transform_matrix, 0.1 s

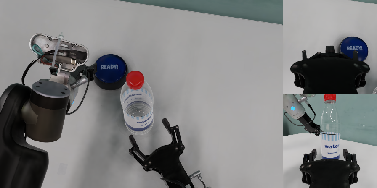R 482 16 83, 84 54 0, 54 -84 -1, 70. L 621 189 89, 70 4 -71, 7 -100 1, 0. Camera 252 11 820, 39 4 -92, 9 -100 -1
right matrix: 0.003 0.543 0.840 0.482 -0.004 -0.840 0.543 0.016 1.000 -0.005 0.000 0.083; gripper: 0.070
left matrix: 0.711 0.068 0.699 0.621 0.057 -0.998 0.040 0.189 0.700 0.011 -0.714 0.089; gripper: 0.000

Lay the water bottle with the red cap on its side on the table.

right matrix: 0.003 0.542 0.840 0.494 -0.004 -0.840 0.542 0.024 1.000 -0.005 0.000 0.083
left matrix: 0.711 0.069 0.700 0.621 0.056 -0.998 0.041 0.189 0.701 0.010 -0.713 0.089
